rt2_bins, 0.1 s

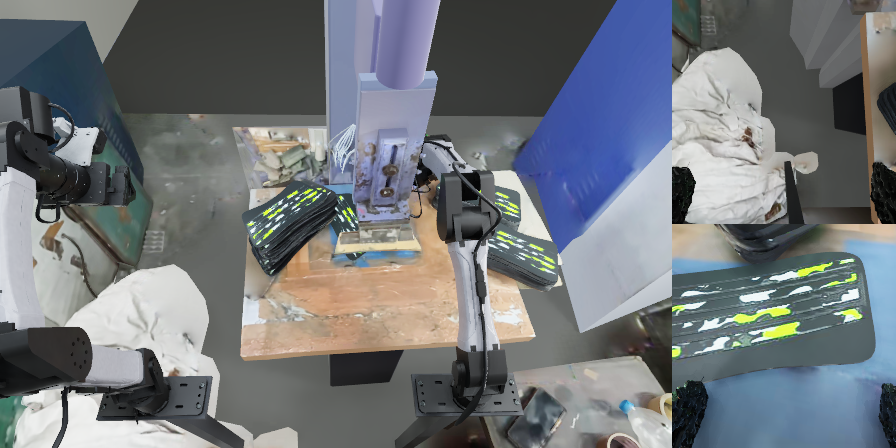R 473 -140 15, -12 79 -60, 98 17 4, 93. L 274 359 300, 46 0 -89, 3 -100 1, 94. Camera -176 -43 853, 57 -1 -82, -1 -100 0

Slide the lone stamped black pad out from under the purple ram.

0 125 129 128 128 128 129 1 128 128 128 128 128 128 0
